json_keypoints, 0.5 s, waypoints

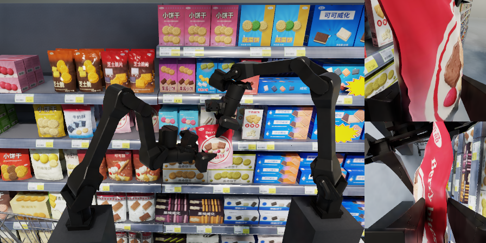R 252 -71 141, -3 34 -94, 100 -2 -3, 17. L 248 -50 66, 30 -94 -14, -95 -31 4, 40. Camera -554 105 538, 92 -5 -39, -6 -100 0
{"right": {"points": [254.8, -111.8, 253.6, 233.3, -71.1, 141.2, 270.3, -71.7, 140.0]}, "left": {"points": [211.7, 63.4, 82.1, 219.7, -59.0, 66.8, 276.5, -40.4, 64.4]}}

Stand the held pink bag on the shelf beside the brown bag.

{"right": {"points": [255.4, -112.0, 254.2, 217.7, -71.0, 142.4, 287.0, -72.1, 140.2]}, "left": {"points": [211.9, 63.7, 83.2, 224.5, -57.3, 67.6, 272.2, -41.6, 65.6]}}
